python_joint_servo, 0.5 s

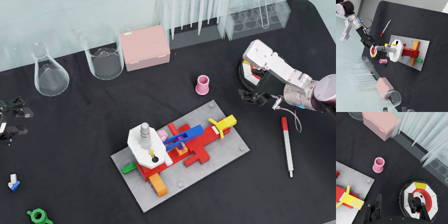R joints 70 57 -88 -87 61 26 6, 579 -219 117, 63 36 -69, 65 -72 22, 50. L joints -97 66 92 -76 -19 -49 -58, 496 254 318, 25 -71 -66, -44 53 -73, 28. Camera 93 86 1089, 42 -10 -90, -23 -97 0
right.servo_j([1.223, 0.998, -1.532, -1.510, 1.066, 0.461, 0.101])
right.gripper.move(0.050)
left.servo_j([-1.689, 1.152, 1.598, -1.328, -0.329, -0.854, -1.018])
left.gripper.move(0.028)

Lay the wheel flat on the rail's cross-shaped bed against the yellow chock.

right.servo_j([1.040, 0.851, -1.399, -1.230, 1.345, 0.425, -0.063])
left.gripper.move(0.027)
